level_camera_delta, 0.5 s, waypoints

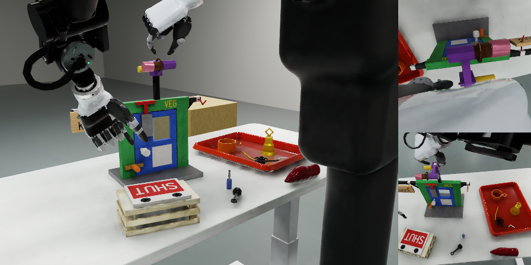R -98 40 983, -15 98 13, -90 -7 -44, 31, tips -29 103 192, -37 164 215, -42 112 160, -63 117 152, -84 123 145. L -129 213 743, 78 62 7, -38 39 84, 91, tips 20 94 186, 17 215 187, 32 129 148, 54 134 141, 75 138 136. Camera 391, 0 25 97, 100 0 0

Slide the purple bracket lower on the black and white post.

R497502485519490496497t500499500i500501500
